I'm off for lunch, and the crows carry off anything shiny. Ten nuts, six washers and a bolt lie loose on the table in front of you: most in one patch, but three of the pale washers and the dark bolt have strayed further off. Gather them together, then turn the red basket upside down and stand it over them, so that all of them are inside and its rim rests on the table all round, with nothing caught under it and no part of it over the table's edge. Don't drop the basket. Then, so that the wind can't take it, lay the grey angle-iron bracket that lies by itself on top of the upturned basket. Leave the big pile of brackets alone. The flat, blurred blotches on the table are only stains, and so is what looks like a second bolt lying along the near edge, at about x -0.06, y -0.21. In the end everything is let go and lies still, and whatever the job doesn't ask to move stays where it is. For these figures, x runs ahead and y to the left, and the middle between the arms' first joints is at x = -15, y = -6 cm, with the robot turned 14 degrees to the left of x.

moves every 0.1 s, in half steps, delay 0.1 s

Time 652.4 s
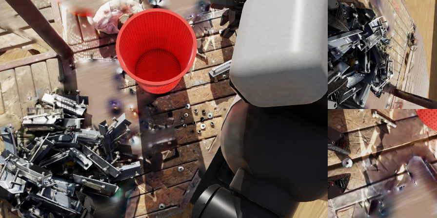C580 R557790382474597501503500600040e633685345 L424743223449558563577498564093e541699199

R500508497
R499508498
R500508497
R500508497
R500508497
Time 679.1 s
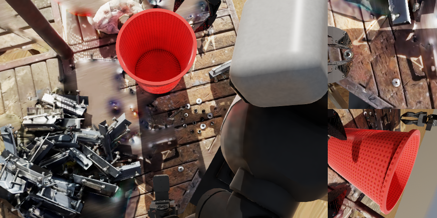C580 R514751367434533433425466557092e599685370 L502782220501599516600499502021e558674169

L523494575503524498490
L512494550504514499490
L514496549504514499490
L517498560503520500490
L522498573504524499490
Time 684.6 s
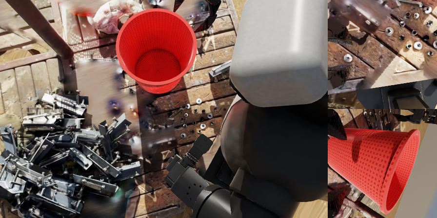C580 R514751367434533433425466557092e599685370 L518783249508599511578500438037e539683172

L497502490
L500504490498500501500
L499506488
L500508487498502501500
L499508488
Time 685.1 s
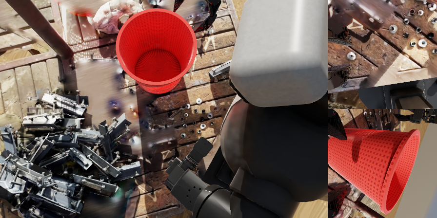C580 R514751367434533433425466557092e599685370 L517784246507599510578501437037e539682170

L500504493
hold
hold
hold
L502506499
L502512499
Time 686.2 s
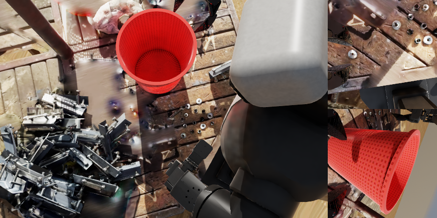C580 R514751367434533433425466557092e599685370 L517787245507599509578500437037e539682171

L502512503
L502508503
L501506502
L500504503
L500504503
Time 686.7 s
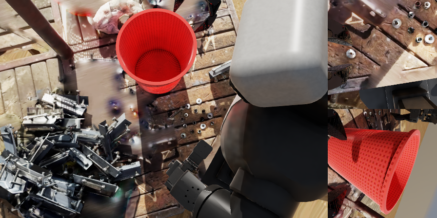C580 R514751367434533433425466557092e599685370 L517789245507599509578500437037e539683171

L500504503
L500504500
L500504500
L498506501
L498506501
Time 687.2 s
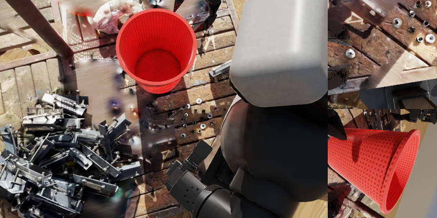C580 R514751367434533433425466557092e599685370 L517790245507599509578500437037e539683171

L498504501
L498504501
L498504501
L497506500
L500500500
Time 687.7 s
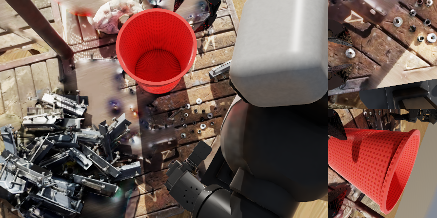C580 R514751367434533433425466557092e599685370 L517791245508599509578500437038e539683172

hold
L500498500
hold
L500500503500500500494
L498500507500500500494
L498500507500500500476
L499500506500500500478
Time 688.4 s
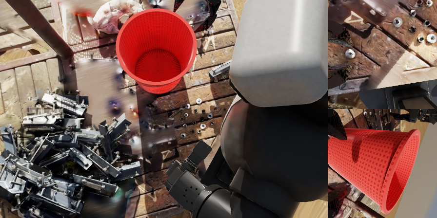C580 R514751367434533433425466557092e599685370 L517791245508599509578500437029e539683172

L500500503500500500484
L500498500500500500493
L500498500500500500493
L500498500500500500493
L500486503
L501474504
L497464527503502500490
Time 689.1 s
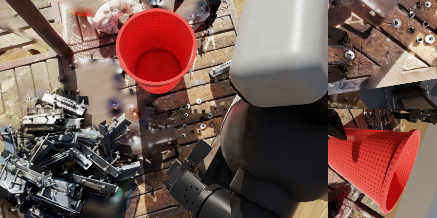C580 R514751367434533433425466557092e599685370 L517788245508599509578500437020e539684172

L494458546
L491470569507502500490
L492488580509502498490
L490496574506504498490
L493498575508504497490
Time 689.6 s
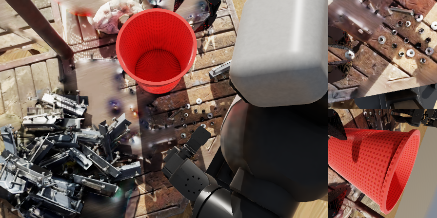C580 R514751367434533433425466557092e599685370 L516782260510599513576501435020e538688178

L491498576509502498490
L491498576506502498490
L494500546
L493502545504502499490
L496506548
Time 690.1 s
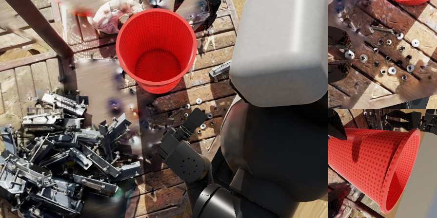C580 R514751367434533433425466557092e599685370 L514782274511598517575503434020e536695189

L495504551504502499490
L497504540
L497512527503502498490
L499516518
L496518511
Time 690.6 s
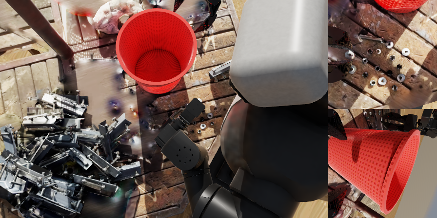C580 R514751367434533433425466557092e599685370 L513785283513597519574504433020e535698195

L498514511
L500512510
L502506509
L500508507
L501510504
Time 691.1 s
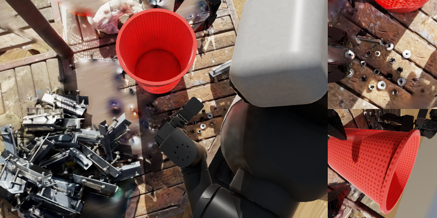C580 R514751367434533433425466557092e599685370 L512787284513597520574504433020e535699197

L501512502
L501508502500500500514
L500502503500500500512
L499500506501500502510
L501500504
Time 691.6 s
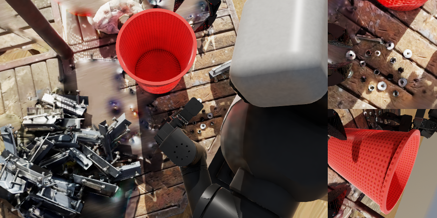C580 R514751367434533433425466557092e599685370 L512789284512597520574504433031e535699197

hold
hold
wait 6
L498488501
L496476501502500499500
L483466510508502494500
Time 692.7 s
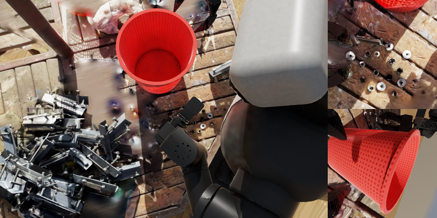C580 R514751367434533433425466557092e599685370 L513787285512597520574505433032e534699197

L469462515514504492500
L442468526523504491500
L432478533529506489500
L419484528527504490500
L423482530529502489500
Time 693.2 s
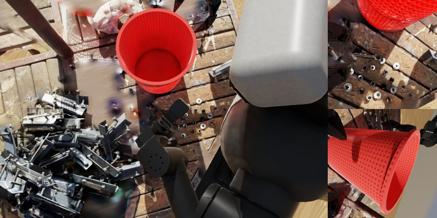C580 R514751367434533433425466557092e599685370 L503780293526588540571510430032e526698195

L427478532530502487512
L430476529529500486512
L433470530529498486525
L437466532529498486519
L441462534529498486530
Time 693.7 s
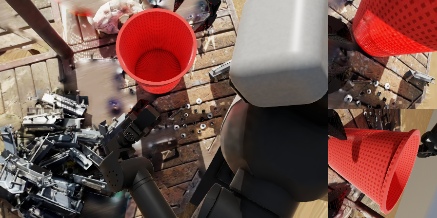C580 R514751367434533433425466557092e599685370 L489772302538568562572520434055e514697199

L446458538528498484521
L464476522516498491514
R502504499498500497500 L470474520514498492518
R502508496496502495500 L475462526519498486514
R502508493496504495500 L471466524518496487510
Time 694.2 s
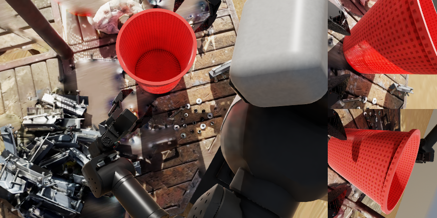C580 R513751367434533433425468558092e600685370 L480763310544550574576524439085e507697207

R503516488497502492500 L479474523513498490508
R503520483498502491500 L489478523510498493500
R500518480498502494500 L492480523509498496500
R504516482498500494500 L495484516508500497500
R502514486498500494500 L494488512505500496500
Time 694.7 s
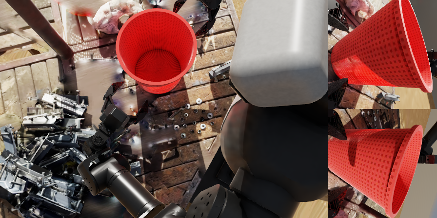C580 R513755364433535434426473561092e602684370 L478758315546540579578524442093e504697213

R500510487 L497492510
R500510490 L502494509
R498508487 L503494510502500499500
R495508486498498497500 L504494512
R498508487 L503496510
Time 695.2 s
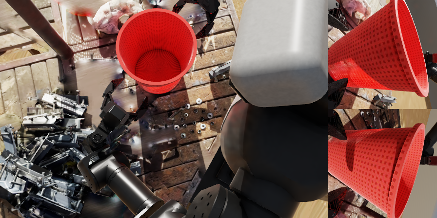C580 R512756362434536434425475561092e602685369 L479756318546538580579524443093e504697215

R497504492 L499496506
L500496503
L498496501
hold
hold
hold
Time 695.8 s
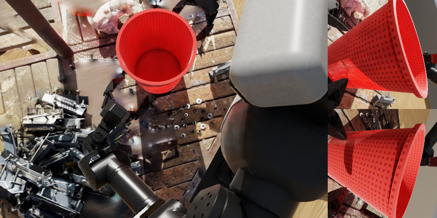C580 R512757361435536433424476561092e602685369 L479756318546538580579524443093e504698215

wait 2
R491500492 L500500507
R482500486 L503500515
R481498481 L507498520
R483498483 L509500518
R489500488 L505498514
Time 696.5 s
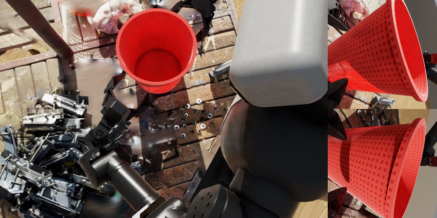C580 R508757358435536433424475561092e602685369 L480756321546538580579524443093e505698216

R492502489 L507498512
R490500487 L508500511
R493498488 L510498513
R497500490 L510500510e493496498
R497504490 L510500510e490496497
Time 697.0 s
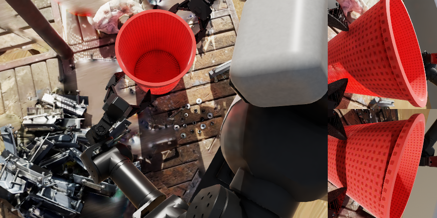C580 R505756356434536433425475561093e602685369 L481756323546538580579524444093e505698217

R497502490 L512500509
R497502485 L514498512
R495500484 L515498514
R497500482 L515498514
R497500482 L517496513
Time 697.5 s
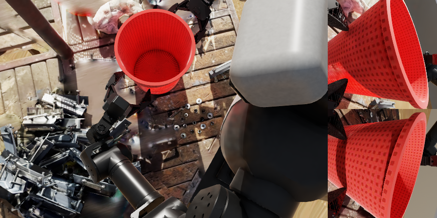C580 R505757356434537434425475561093e602685369 L480756324545539580579524444093e504697216

R499500481 L518496511
R499500481 L518496511
R499500481 L518496511
R499500481 L518496511
R499500481 L518496511
R499500481 L518496511
R498486477494498499500 L519482509502502493500
R497472472489496498500 L522468506503502488500
R495450464480494497500 L519448499503502480500
R494438458472494493500 L518438491503502473500
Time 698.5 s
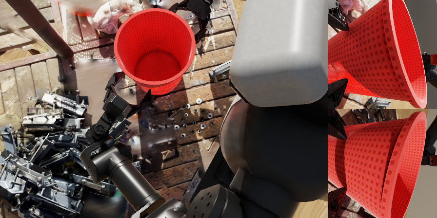C580 R505753355436536431423483562093e604684370 L481752322548537580581516444093e505698214

R493438450464494492500 L519438486503502468500
R495444446461494491500 L521446482500502463500
R495452446460494490500 L520456480499500461500
R494456448462496489500 L521460482499498461500
R495460446462496489500 L523466481499496461500
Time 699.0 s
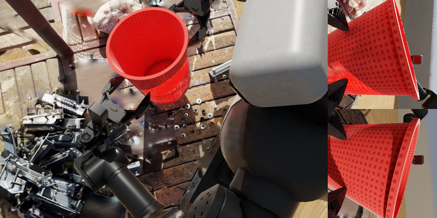C580 R505743347441520421422513561093e607682372 L482741315556521580583486446093e506697209

R495460449460498487500 L523466481499496461500
R498466450462500486500 L524470482497496460500
R498466450462500486500 L525470484499494461500
R499468451463502483500 L528472484497494462500
R500470453463502483500 L528474484496494461500
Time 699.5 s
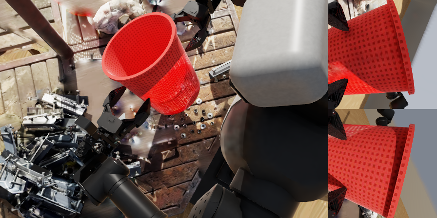C580 R505735340441504419429544554093e608682371 L483735307553506584577455454093e510697202

R498472454465504483500e517510483 L527476485496492461500
R500474456467504482500e520508483 L528478484494492462500
R495470459467506482500 L529480486494490462500
R494470462467506482500 L530482487494490462500
R497474462469508481500 L533486488493492463500
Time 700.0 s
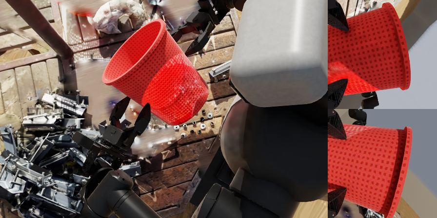C580 R507732333436494423444572541093e613681370 L484730301542495590562429467093e516696195

R497474462469508478500 L533484488493492463500
R500478463471508477500 L536484488491490462500
R501482464473508477500 L537486490490490463500
R505486464474508475500 L538488491490490463500
R507488465474506472500 L538486494491490464500e557506503
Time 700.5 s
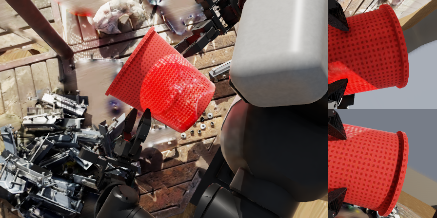C580 R507729328427492432466591526093e619679369 L486729294528495596539409484093e526695189

R510490463474506472500 L538488494490490463500e559508509
R510492463477506472500e529494486 L535486497491488462500
R515496459476504471500e529494486 L536488495491490464500
R513494463476506471500 L538488497491490464500
R516496461477504469500 L538488497490490463500
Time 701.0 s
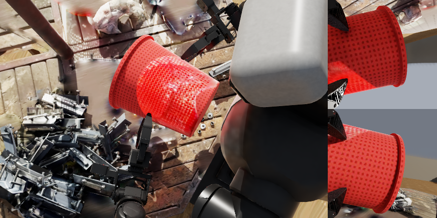C580 R508730325420501440495599509093e625675369 L490730289514503599511401502093e538696190

R519496459479502468500 L538490497490492463500e543498508
R521498457479502468500 L538490497490492463500e536494498
R525502457479502468500 L544496495490494463500
R526504458481502467500 L548498497490494463500
R526502461481500467500 L546496498490494463500
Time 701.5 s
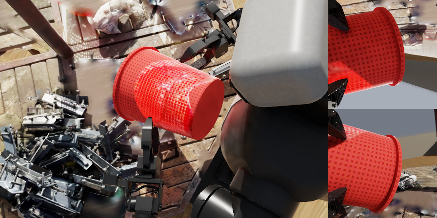C580 R512733321418517445525596492093e630670370 L494733284504518598479404518093e548694189

R527504463481500467500 L548498502490494463500e522458436
R527506465481500464500 L552498504490496463500e516454431
R528508467483500463500 L562500504488500464500
R527508470484500465500e513488498 L559498506491498464500
R526506468483500467500e512492496 L553498508491498464500
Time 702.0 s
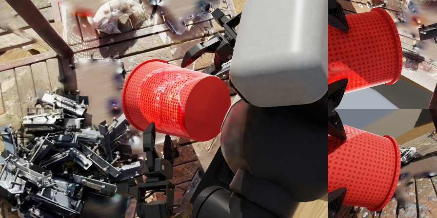C580 R517738317426537444556580479093e632665372 L500738280503534594448420530093e554685179

R526508468482500466500 L549496509491498464500e513472473
R526506468482498466500 L550498510491498464500e509476476
R528508467482498466500 L553500511491498464500
R528510467482498466500 L550502510493498463500
R528508464482496469500 L547504510492498466500
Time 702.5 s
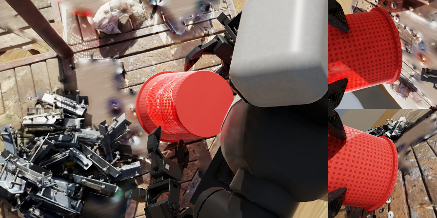C580 R524745315440554441579554470093e633664372 L508744277511546588424447537093e557680174

R516496468487496482500 L533496515497500480500
R513494470488498487500 L530492517501500482500
R515496469485498483500e505516484 L529494516500500480500
R515496469485496483500e506522478 L529494516500500480500
R508492474489498488500 L523488521503498483500
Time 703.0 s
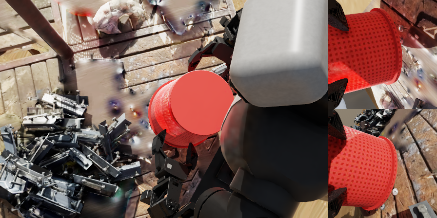C580 R528750314452561437588536468093e632665372 L514749275518551584415466539093e558679173

R504490475491500494500 L519484523506500491500
R501488474489498496500 L517482523507500492500
R503488473488498494500e508520474 L517484520506500491500
R505490474490500493500e512522469 L518488521504500489500
R505490474491500494500 L518486521504498489500
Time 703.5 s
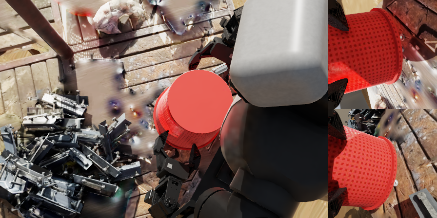C580 R531752313458563435591526467093e633668369 L516751275522552583412474540093e559679173

R502488476490498497500 L517484523506498491500
R499484476490498500500 L512482523506500495500
R497482475491500502500e507512482 L509480523508500497500
R497480475492500503500e507510482 L509480523509500498500
R497480475492500503500 L509478523509500498500
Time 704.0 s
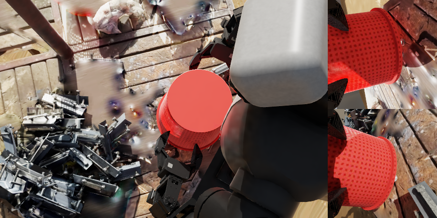C580 R532753313460564434592523467093e633670367 L517751275523552582411478539093e559679174

R494480475492500503500 L509480523509500498500
R494480475492498503500 L507480522507500500500
R494480475494498505500 L507480522507500500500
R494480475494498505500 L509480523509500498500
R495480474492500503500 L509480523509500498500
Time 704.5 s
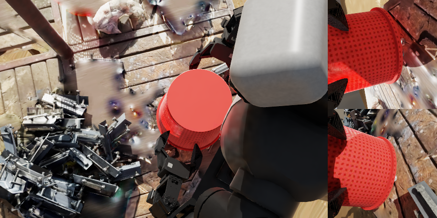C580 R531753314460564435592523467093e634671366 L517751275523552582411477539093e559679174

R495480474492500503500 L508480521509500498500
R497484472494498505500 L510488520509500498500
R497488472495498504500 L510496520510500497500
R499500471497500502500 L510508520512500496500
R500510470e507528462 L510518517512500496500
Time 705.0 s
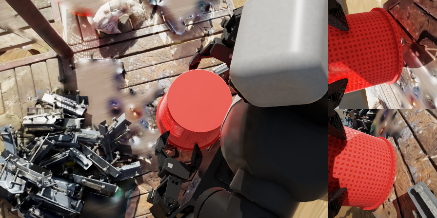C580 R531755314460566436592524468093e634672365 L517753275523550583411477539093e558680174

R499516468494498502500e505534456 L510520517509500498500
R497514472492500503500 L508516521509500498500
R495512476492500503500 L508512524509500498500
R497514475492498503500 L508514521507500500500
R497506472492498503500 L510508520506500498500
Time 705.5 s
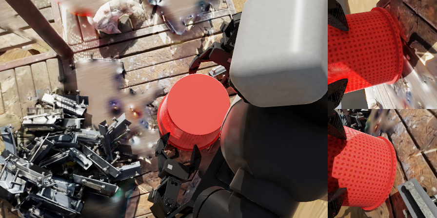C580 R532762313461566436592523468093e633677359 L518762275523549584411477538093e555683177

R497500472492500503500e503518473 L508500521506500498500
R499498481494500505500e504514475 L504496512507500500500
R502496493492500503500 L501492504507500500500
R506498501 L497492500507500500500
R504504509 L492496496e500506507
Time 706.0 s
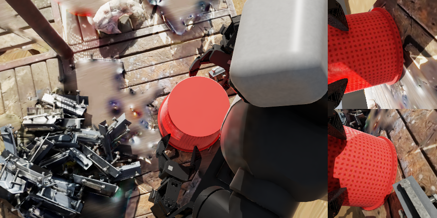C580 R533764312460564434592523468093e633679357 L518763274524547585411477539093e553685177

R502506513 L492500496e504506509
R500504517e503506488 L491504492
R501500519e507504485 L493502488
R501500522 L493502488
R502502523 L495502486
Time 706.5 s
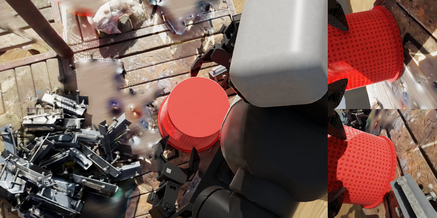C580 R534764314461563433592523468093e633680356 L516763272524546586411475538093e553685178

R503500520 L497504485
R503502520 L498504487
R502502516e506502491 L498504491e509502506
R501502512e504504489 L499502496e510502507
R497500510
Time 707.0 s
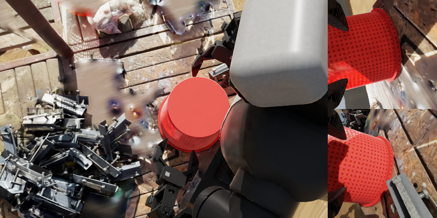C580 R534765316461563433592523468093e633679355 L516763270524546586411476538093e553685178

R498500511
R498500511
R499500508
R499500508
R499500508
R497500510
R497500510
R499500506
R499500506
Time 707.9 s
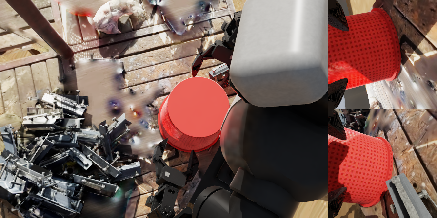C580 R534764317460563433592523467093e634679355 L516763270524546586411476538093e553685178

R499500506
R498500507
R498500507
R498500504
R498500504
R498500504
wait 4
R504500502502504499500 L494498492
R507500502502510496500 L488494484498498501500
R514500502501520494495 L479488471496496505500
R518500504501528492495 L474482462496496505500
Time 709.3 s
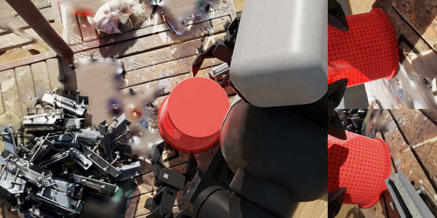C580 R535765318456565438589522460093e637678351 L514762267522547585410475537093e553684177

R526502505500532490491e552480442 L477484465498498504500
R526500505500534490493e551480430 L484490475498498504500
R531504512500536490490 L494494489e511500504
R532502516498536491493 L498496497e512504509
R538506524497536490489 L500496503
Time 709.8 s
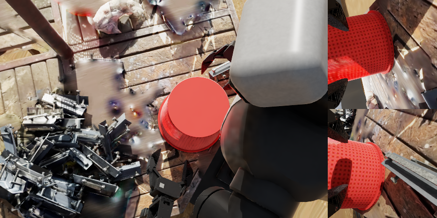C580 R541766322445570454574514434080e648672338 L510760262520549585410474536093e554682175

R540506530496536491491 L498496501
R544510542496532488488e522480436
R548514549498530487492e515486437
R531510539498522491495
R528510534498512491500
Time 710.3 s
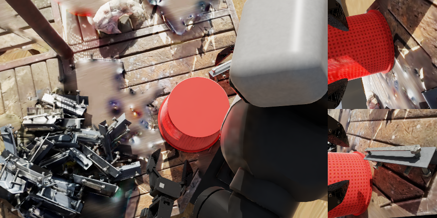C580 R551768331441574467554505416067e653668326 L510760262519549585410474536093e555682175

R525508534500508493500
R527510533500508493500e497506470 Le506506508
R522510526500506493500e493510463 Le506506511
R511506524502506496500
R505502521500504497500
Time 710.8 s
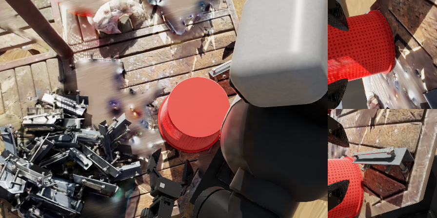C580 R557770338444577470549502413067e653668321 L510760262519549585410474536093e556683176

R508504514
R505502514500502497500e495508486
R505502514e493510483
R501500514502502499500
R503502515
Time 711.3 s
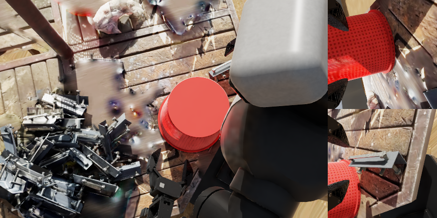C580 R559771341445579471547500412067e653669319 L510760262519549585410473536093e556683176

R503502510502500499500
R500502507
R498500504
hold
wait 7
R500510500
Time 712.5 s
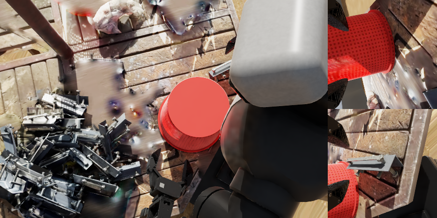C580 R560772342446579471547500412067e652670320 L510760262519549585410474536093e556683176

R502520499
R502536496500498500500
R500544490
R499538488
R496530488
